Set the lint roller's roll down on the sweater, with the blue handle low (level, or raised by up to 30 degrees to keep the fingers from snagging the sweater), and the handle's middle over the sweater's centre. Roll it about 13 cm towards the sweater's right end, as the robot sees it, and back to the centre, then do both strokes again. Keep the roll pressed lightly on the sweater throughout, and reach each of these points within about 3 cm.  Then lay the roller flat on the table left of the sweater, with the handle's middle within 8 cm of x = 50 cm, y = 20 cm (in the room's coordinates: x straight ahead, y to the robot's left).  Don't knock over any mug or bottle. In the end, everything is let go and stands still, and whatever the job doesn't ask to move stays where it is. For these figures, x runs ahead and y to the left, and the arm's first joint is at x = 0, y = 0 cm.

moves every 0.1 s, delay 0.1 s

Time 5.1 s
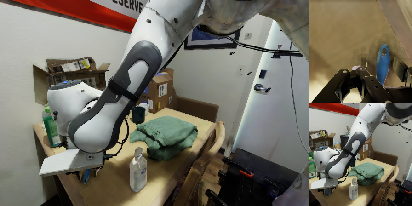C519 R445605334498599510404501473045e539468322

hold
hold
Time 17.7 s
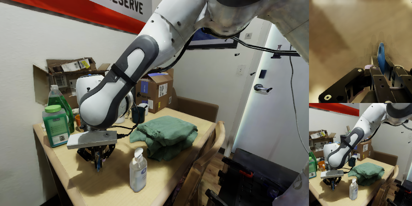C519 R450602345501600495404500472012e543466329

R550424523
R568428531495498498490
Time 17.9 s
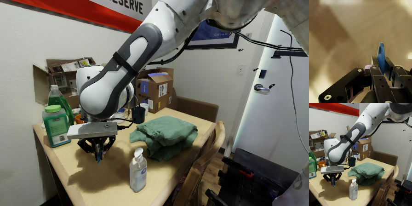C519 R450596347501600496404499472012e545463329

R580434535493495497490
R588447537489489495490
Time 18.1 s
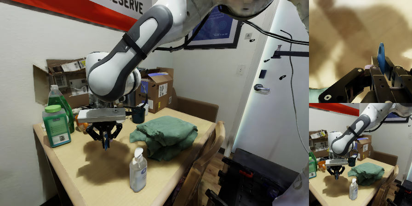C519 R459583354501600495404500473012e554454328

R590456536486485493490
R589465536482481491490
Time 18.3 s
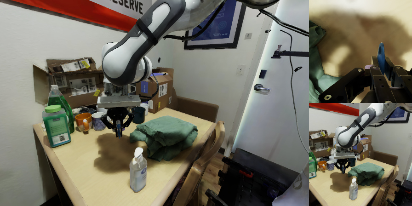C519 R467577360503600493404501471012e560449328

R585470535480478491490
R581476535478477492490
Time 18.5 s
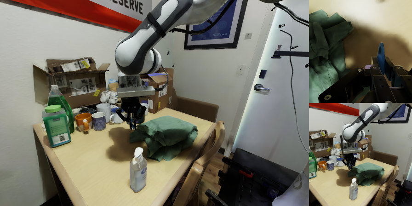C519 R481572368509599488407504464012e566445329

R577479537477476492490
R574484540478478494490
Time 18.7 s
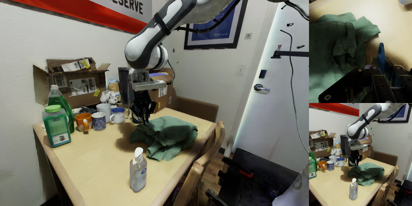C519 R497569376519596479413507451012e571444332

R571488543480480495490
R562496541484485497490
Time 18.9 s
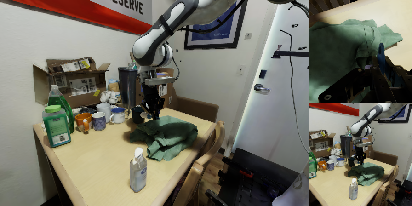C519 R509566383526593472418505443012e573445335

R555501538488488498490
R541506528492492499490
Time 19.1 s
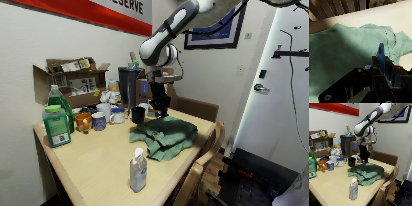C519 R520566390530590468422504438012e575446338

R531508520494494500490
R518508510495495501490
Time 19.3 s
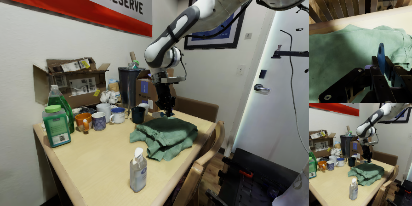C519 R525567394531589467423503436012e576447340

R509507505496496501490
R503503502497496501490
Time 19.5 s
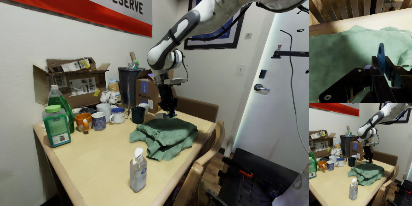C519 R529569396532588466424503435012e576448341

R500500502497496502490
R499498502498497502490
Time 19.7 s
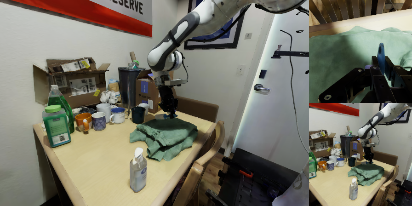C519 R530570396533588465424503435012e576449342

R498497502498497502490
R499497502498497502490
R499498501498497502490
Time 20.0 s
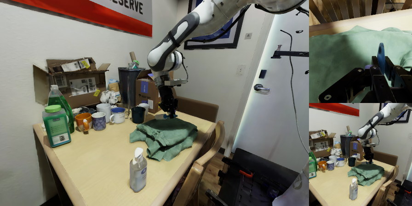C519 R530571397533588466424503435012e576449342

R499498501498497502490
hold
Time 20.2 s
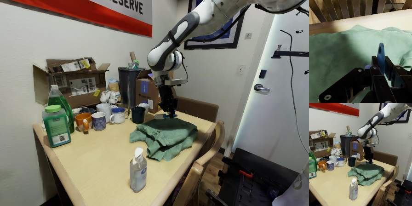C519 R530570397532588466425502433012e576449342

hold
hold
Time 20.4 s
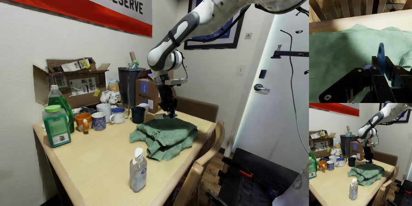C519 R530570397532588466426501432012e576449342

R501500498
R500499498
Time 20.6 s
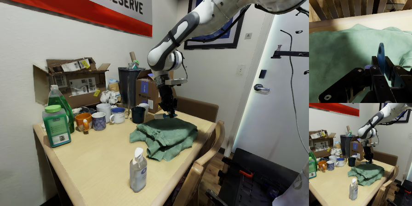C519 R530570397532588466427500432012e576449342

R499499498
R499499498
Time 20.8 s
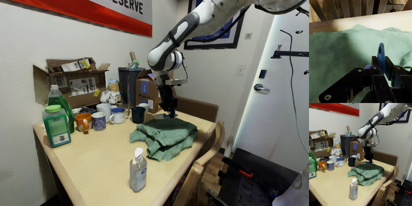C519 R530570397532588466427500432012e576449342

R498499498
R498500498
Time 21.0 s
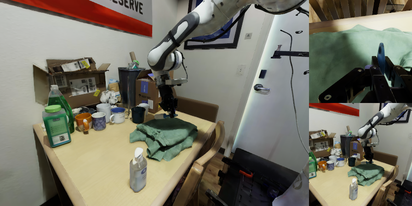C519 R530570397532588465427500432012e576449342

R498500498
R498504499
R498509500
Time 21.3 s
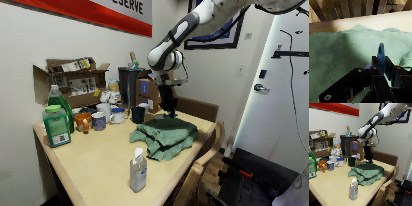C519 R530570397532588465426500432012e576449342

R498515501
R498519502
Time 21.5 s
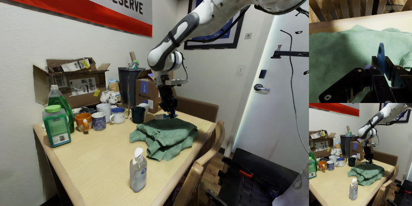C519 R530571397532588465426500432012e576449343

R497521503
R497520505501501501490
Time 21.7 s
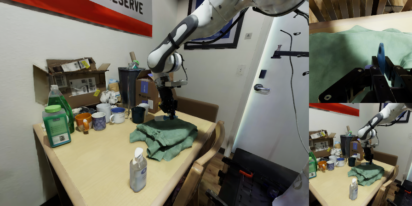C519 R530573396533587464426499432012e575450344

R497517505
R498513506
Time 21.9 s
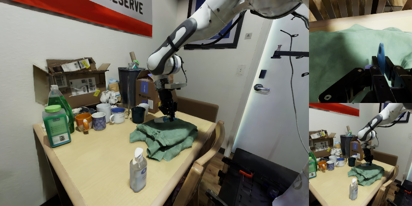C519 R530575396533587463426499432012e575451345

R504511511
R510510515
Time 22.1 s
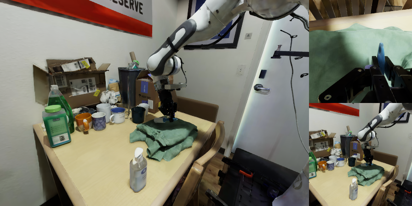C519 R530576396532587463426499432012e575452345

R521509525
R531509533
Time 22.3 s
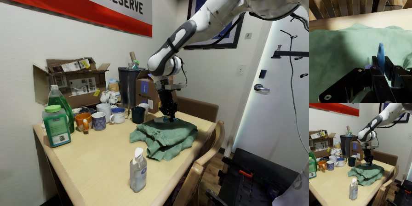C519 R530576397532587463426499433012e575452346

R540508541
R546508545
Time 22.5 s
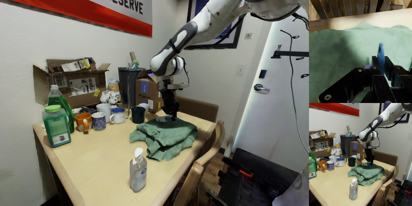C519 R535576402531587462425498434012e576452347

R546510545
R545511544502498498490
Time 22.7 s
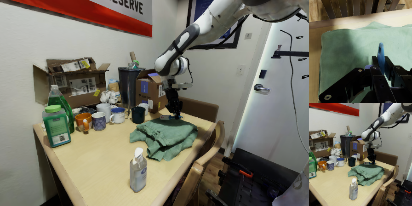C519 R540576406530588462425497434012e578453348

R537511536502498498490
R530511530502498497490
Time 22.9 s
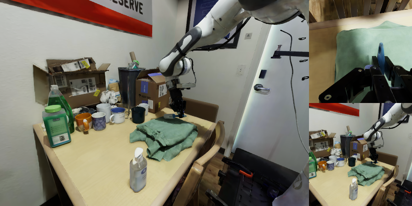C519 R548577414529588462424497435012e580454351

R513506514502498497490
R499501501502497497490
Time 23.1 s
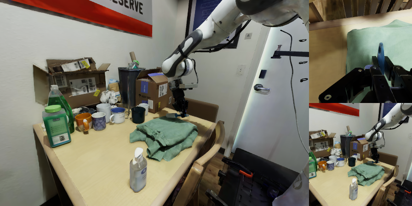C519 R551578417529588462424497435012e581455352

R483498485502497497490
R472495474502497497490
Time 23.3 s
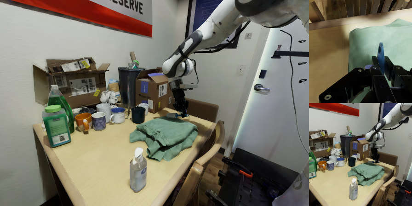C519 R551578418529588462424497435012e580456353

R463495463502498497490
R458496455502500497490
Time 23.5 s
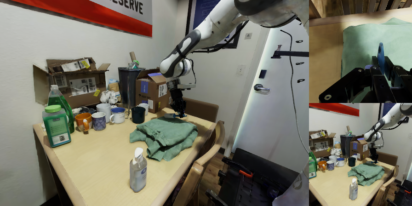C519 R546578415530588463426497433011e579456352

R459496451502501497490
R463497452502501497490
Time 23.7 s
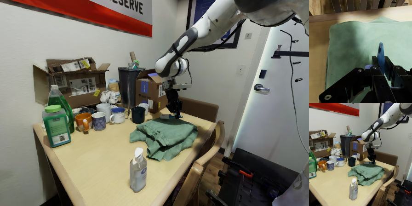C519 R539578410530588463427497432011e577455350

R472497459502502498490
R480498466502502498490
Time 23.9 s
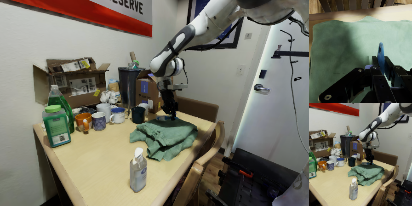C519 R532578404531588463427497431011e574454348

R497504484502503498490
R511509498502503499490
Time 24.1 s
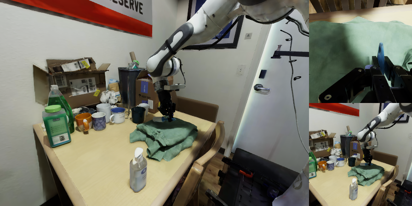C519 R528578399532587463427497431011e573454347

R527510513502503499490
R537509524503503499490
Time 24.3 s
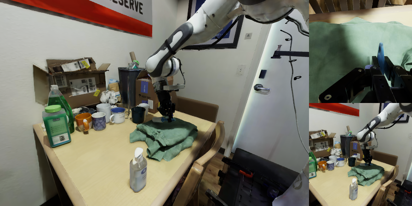C519 R529578399532587463427498432011e573454347

R546509534
R551508540
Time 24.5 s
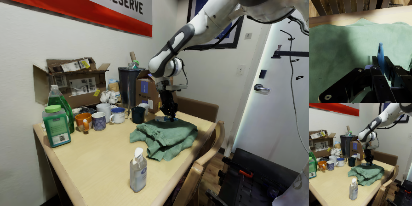C519 R534578402531587462425498433011e574454348

R550509542
R547509543502498499490
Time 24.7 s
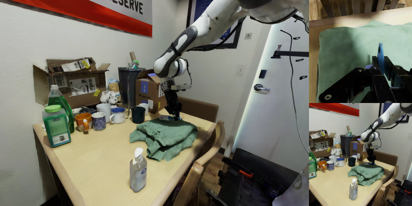C519 R541578407530587462424497435011e577454349

R538511538502497499490
R530511532502497498490
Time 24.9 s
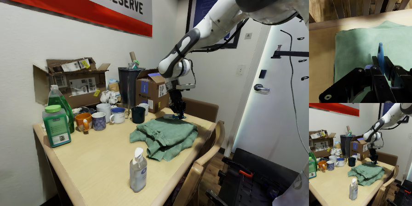C519 R546579412530587462424497435011e578455350

R513507516502497498490
R499501503503497497490
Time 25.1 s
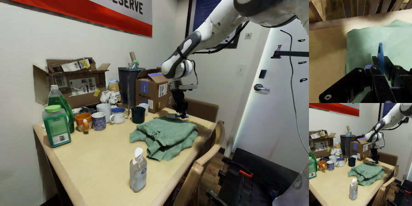C519 R551580416529588462424496435011e580456352

R484497487503497497490
R473495476503497497490
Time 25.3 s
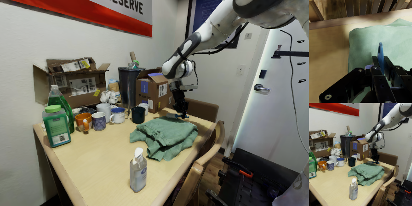C519 R551580417529588462425496434011e579457353

R464495466503499497490
R460495457502500497490
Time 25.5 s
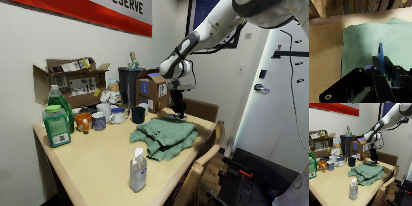C519 R547580415530588463426496433011e578457352

R461496454502501497490
R464496454502501498490
